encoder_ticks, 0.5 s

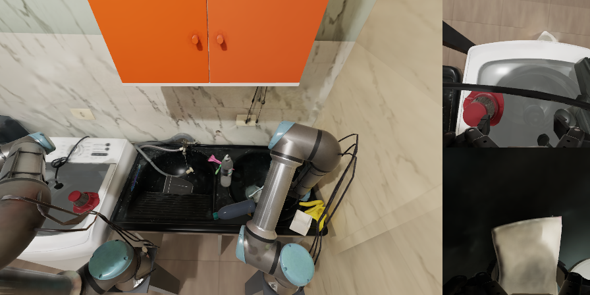R joints 67 -43 124 -172 -102 -38, 470 -422 -137, -6 -19 -98, -28 95 -17, 77. L joints 134 -92 110 -109 -89 39, 231 732 259, 0 2 -100, -10 99 2, 88. Camera -120 -48 971, 67 0 -75, 2 -100 2
2813,1563,3456,89,891,1612,77,3577,1003,3299,811,1036,2489,88

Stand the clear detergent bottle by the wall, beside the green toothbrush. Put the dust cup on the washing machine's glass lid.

2812,1569,3456,76,891,1611,88,3567,994,3283,844,1022,2491,87
